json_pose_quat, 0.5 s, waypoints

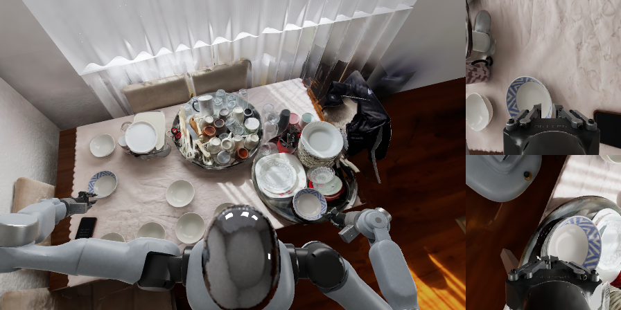R 222 -384 128, 34 27 -90, 71 56 43, 2. L 331 679 114, 46 -2 -89, -88 5 -46, 22. Camera -45 6 1266, 46 1 -89, -1 -100 -2
{"right": {"position": [0.222, -0.384, 0.128], "rotation": [0.098, 0.425, 0.877, 0.200], "gripper": 0.002}, "left": {"position": [0.331, 0.679, 0.114], "rotation": [0.165, -0.667, 0.705, -0.173], "gripper": 0.022}}

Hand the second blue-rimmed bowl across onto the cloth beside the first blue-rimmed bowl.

{"right": {"position": [0.235, -0.346, 0.188], "rotation": [0.095, 0.372, 0.895, 0.229], "gripper": 0.000}, "left": {"position": [0.323, 0.552, 0.141], "rotation": [0.136, -0.556, 0.797, -0.194], "gripper": 0.023}}
